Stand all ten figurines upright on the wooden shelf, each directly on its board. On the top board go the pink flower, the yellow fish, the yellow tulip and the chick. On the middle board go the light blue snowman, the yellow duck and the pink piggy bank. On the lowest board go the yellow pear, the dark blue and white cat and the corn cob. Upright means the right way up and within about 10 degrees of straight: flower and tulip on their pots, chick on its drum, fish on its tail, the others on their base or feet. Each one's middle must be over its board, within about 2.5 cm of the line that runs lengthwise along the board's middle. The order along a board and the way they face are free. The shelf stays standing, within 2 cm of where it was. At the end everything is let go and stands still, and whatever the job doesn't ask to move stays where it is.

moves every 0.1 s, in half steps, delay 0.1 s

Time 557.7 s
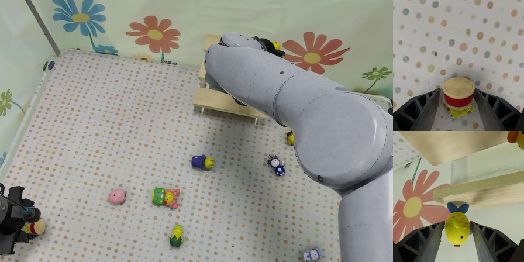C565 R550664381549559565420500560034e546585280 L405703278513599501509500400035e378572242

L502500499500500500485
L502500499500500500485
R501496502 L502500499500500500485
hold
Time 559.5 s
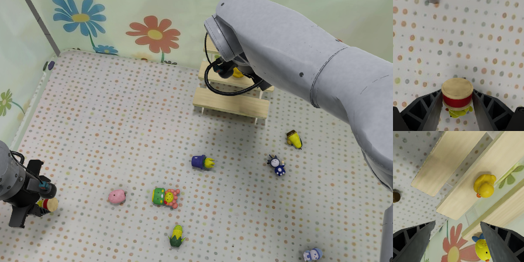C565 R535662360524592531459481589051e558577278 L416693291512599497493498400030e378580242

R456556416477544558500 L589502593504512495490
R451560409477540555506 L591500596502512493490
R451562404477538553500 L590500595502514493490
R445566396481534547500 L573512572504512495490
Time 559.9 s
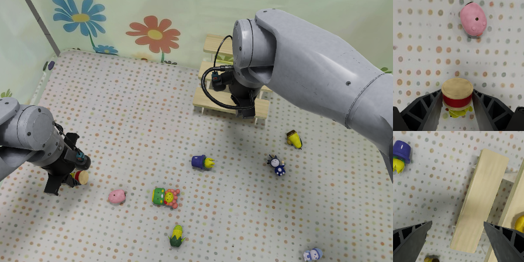C565 R523672343490599514495486599058e572585273 L431694308512599496483499402030e384608247

R446568393483530541500 L559522553502510496490
R452562401485520529500e547556459 L532526526499506498490
R460554415489514521500e532546466 L521522514e513504520
R473534445494506512500 L506516505e503492513
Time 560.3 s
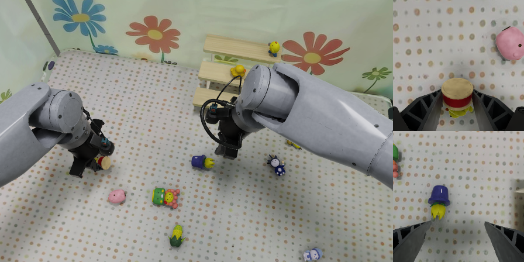C565 R513684324467594508517497599059e583597265 L441699317514599496477500403030e393618255

R485522464495502506500 L500508503
R492508486 L498504504
R495504494
hold
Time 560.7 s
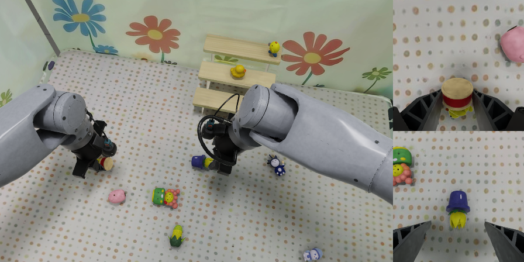C565 R510688318463593507519500598059e585601263 L441701317514599496477500403030e393617256

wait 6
R497510500
R494518502 L500504500
R484540502501500504500 L502510499503500500490
R477558503 L502514499
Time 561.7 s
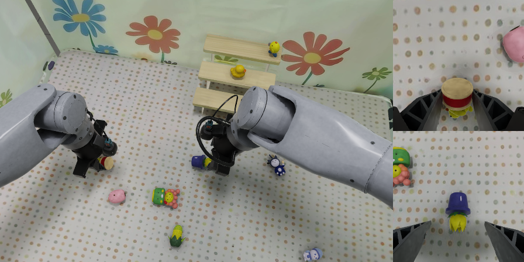C565 R508690319462592507519500598059e584603263 L442701318514599497477501403030e394618256

R478562497 L502514496
R476552498 L500512497
R486532498 L500508497e496490505
R493516498 L500504497e495488506
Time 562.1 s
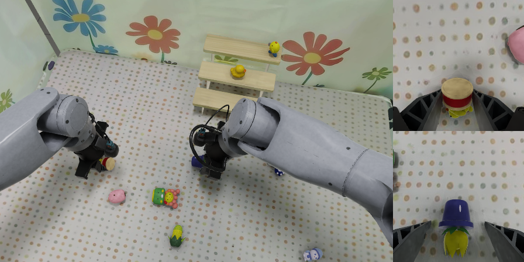C565 R504700319461592508519500598059e579608264 L442703318514599498477501403030e394618256

R499506498501500502460 L496500498500500500520
R499504498501500502460 L496500498500500500520
R502502499500498500474 L496500498500500500514
R502502499500498500482 L498500497
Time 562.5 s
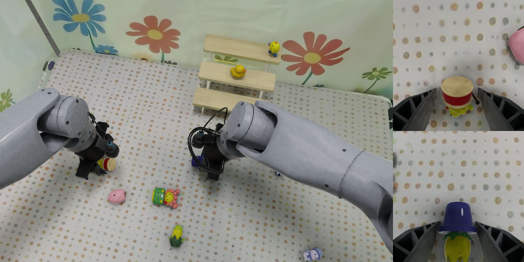C565 R504702319461592508519500598038e578609264 L442703318515599498477502403048e393617257

R502500499500500500482
R502500499499500498482
hold
hold
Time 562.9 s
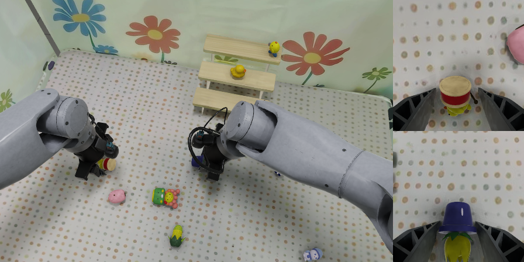C565 R504702319461592508519500598038e578609264 L442704317515599498476501403048e393617257

hold
hold
R500498500 L500494500
R500494500 L500490500
R503484500 L496470501
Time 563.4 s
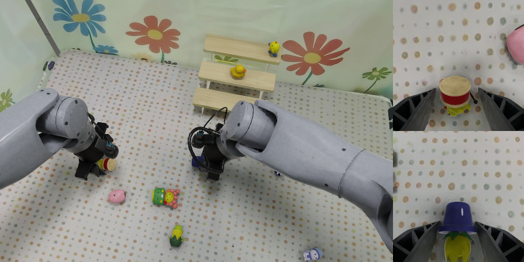C565 R504701319461592507519500598038e578609264 L442703317515599498476502403048e393616257

R503474500 L493454500
R506458505507492492490 L494446505501530502500
R508446507511484484490 L495448504500560503500
R514442525517474472490 L504462502500574503500
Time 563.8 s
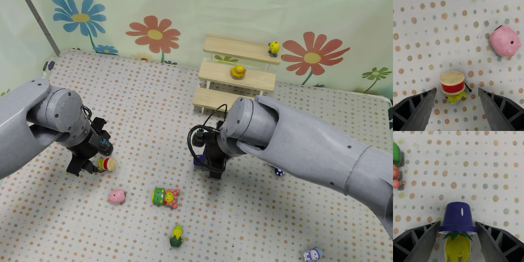C565 R505696319465593507515498599038e579605266 L441695317514599495461501408048e391613257

R523444543521466461490 L512474499500578500500e507476532
R521444560524462459490 L522486493500578500500e511478534
R524446570524462462490 L520488493500578503500
R527448575522464463490 L527494489500580503505
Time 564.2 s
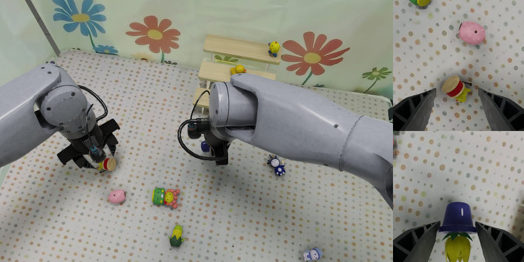C565 R511687327488598515489484598038e574592272 L444690315509599488417500444048e393609263

R530450575524466462490 L534498489498580501505
R530450575524466462490 L536498485498580501505e520486533
R529450574519466463490 L536498485500580500500e518480534
R531448577519468463490 L533498484501580502500
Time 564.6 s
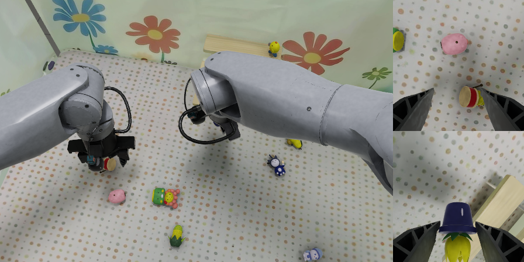C565 R518678341509595529459477588038e564581277 L450689312500599484400500500054e397609268

R531446577520468464490 L538498484500580503500
R532448574520468464490 L535500486498568501500
R533450576520468464490 L530500490500554500500e529376574
R532452574519468463490 L517494492504564505500e554338584
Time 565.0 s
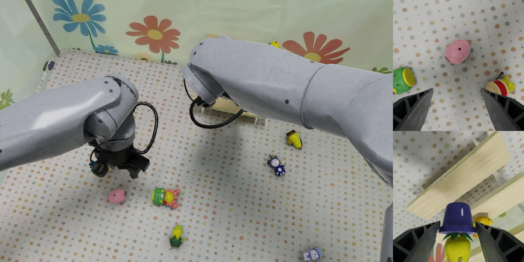C565 R526668357525585546434480573038e556575278 L458690308494599485412502547055e402602276

R532450574519468463490 L518492491502578506500e578344579
R532458574520468464490 L525490486503590508506e594368567
R533464576520468464490 L529490482502594509506e596402550
R529488561515474471490e472508503 L545492473500588507500
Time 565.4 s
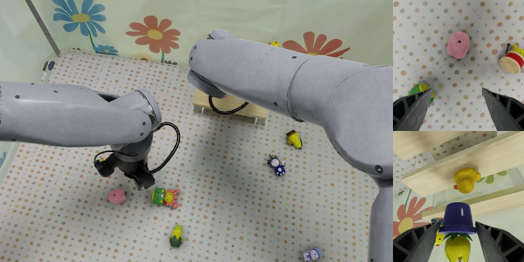C565 R533659372533569564415491553038e550572279 L465690305487599491447501585058e414579289

R522506551511480479490 L557496469501580504500
R513518533506490488490 L562498465498564501500e585464523
R507520520 L558498468498552501500e593458517
R500516510 L536498485502536503500
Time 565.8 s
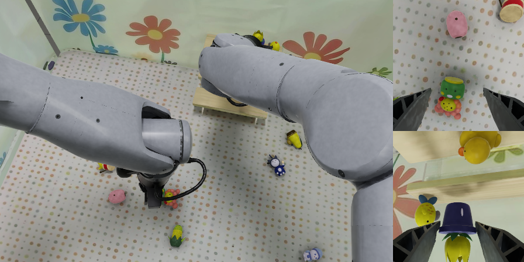C565 R538659382534560573410499543038e546575280 L477689298483599498496501600060e429571294

R499510506 L523500490501520502500
R498506501 L510500497503508500500e531480501
R497504500 L504498502e523482500
R497504500 L498498507
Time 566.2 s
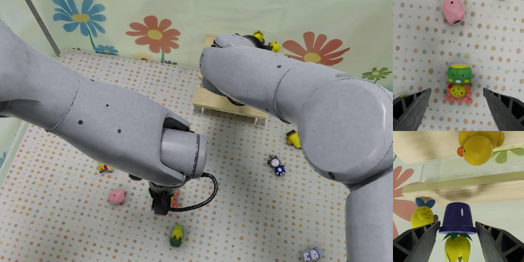C565 R538661383534560573410499543038e545578280 L481689296483598501509501600060e438567295

L498500504
hold
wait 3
R501502502 L500510503
R502504503 L497520502
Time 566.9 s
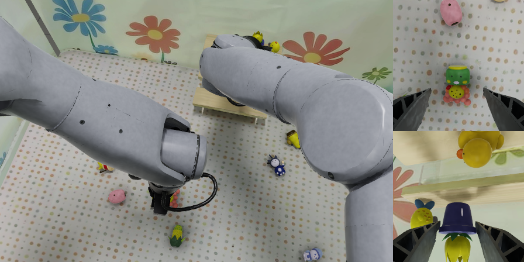C565 R538661383534560573409499542038e545578280 L481689296482598502509500600060e440567295

R503510508498500501490 L491542502e534508504
R504516509 L488560501499498498500e542516506
R505516506 L484558502
R502514503 L484552499
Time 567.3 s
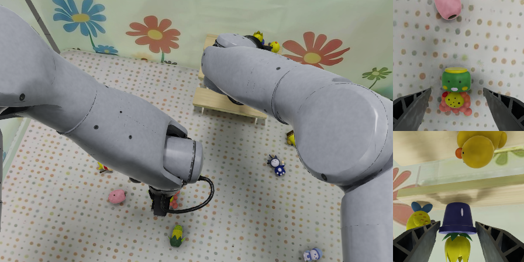C565 R538663384533561572409499542038e545580280 L480698297484599502509500600060e445569296

R501508502 L493534498
R501504502 L496516498e526500501
R501502502498500501514 L500506500500500500460e529488498
R500500500498500501507 L498500507501502502460
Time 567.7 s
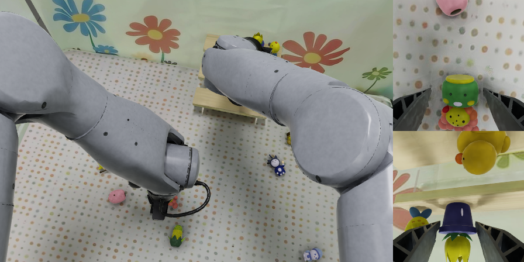C565 R539665385533561572409499542039e544582280 L479703296484599501509500600054e448573296

L498500504500500500474
L500500503500500500482
L501500502500500500482
L500500500500500500482
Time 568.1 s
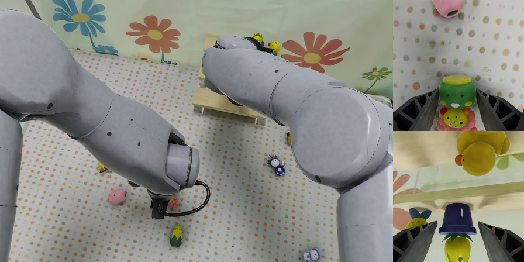C565 R538665385533561572409499542045e545582280 L478704297483599502509500600040e449571296

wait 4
R499496496 L500494500
R497492492 L500490500
R491478482 L503472500
R487464470 L504458499
R490464447484512522500 L516446518513484477490e453448488
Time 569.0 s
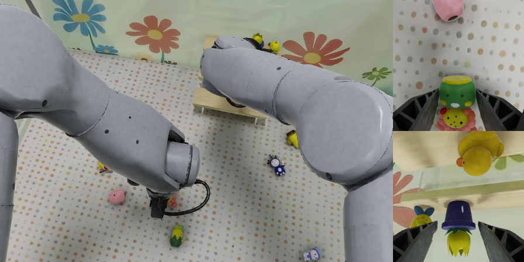C565 R537662381533562572410499543045e547578279 L478700297483598502510500600040e447569296

R498470431467528546500 L524440535526470455490e403452481
R521482419463532551500 L526442561529466450490
R538502408463532551500 L536448576528466451490
R551524393464530548500 L542452594529468452490
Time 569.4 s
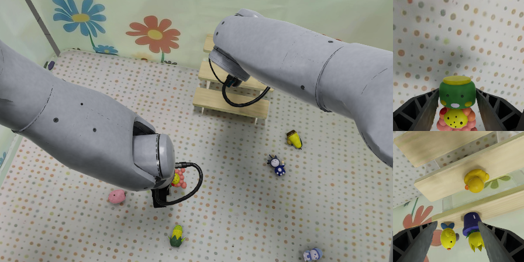C565 R537660365522584549421485560045e559568276 L485689306511598518488483598040e433562293

R554528393467530546500 L549454596526470452490
R555534387467528543500 L547456598526472455490
R556534389469528542500 L547456600524472456490
R557538383468528540500 L547456600523472457490
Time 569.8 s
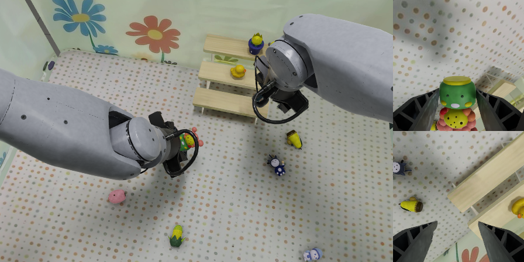C565 R546666343499597524441480578045e580567267 L495679326536584542461473588040e422566291

R557540381469526539500 L547456605524472459490
R558542378472524536500 L548458602524472459490
R559544377471524535500 L549458601524472459490
R560546374473522531500 L551458599524474459490
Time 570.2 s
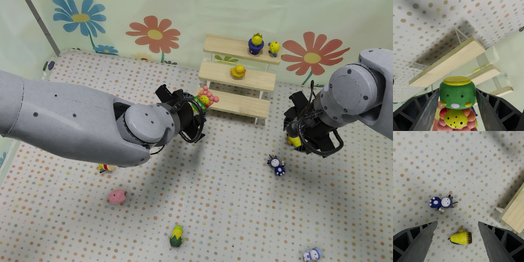C565 R555672319474596506460484590045e597572253 L505669348548561564436474572040e421575292

R560546374476522528500 L551458599526474458490
R556546369479520526500 L549462601524472456490
R559546369481516522500 L553466598523474457490
R556546369482514519500 L549486593521476461490
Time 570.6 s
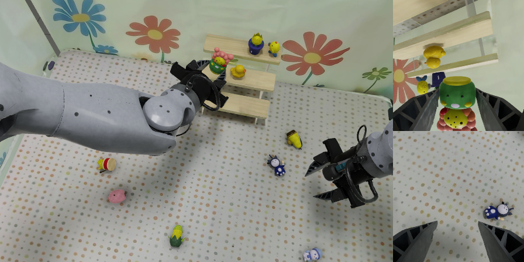C565 R566681294455589496474492596045e609577236 L515659369548532582417486554040e430588294

R555544372485514517500 L544502587520476464490
R544538390487510513500 L532520558511486479490
R537532411490508510500 L524524535504494492490
R525520443494506505500 L507514522
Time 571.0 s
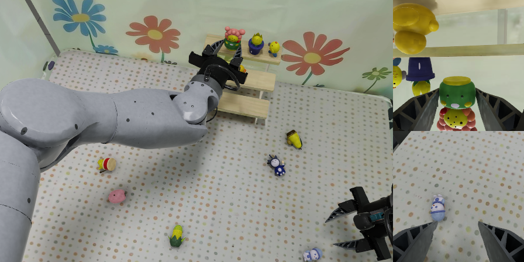C565 R575688271445583491481498598045e614581221 L523659384542513590410498543040e444602294

R516514462496504501500 L506508511
R507506482 L502504506
R503504490
R501504494
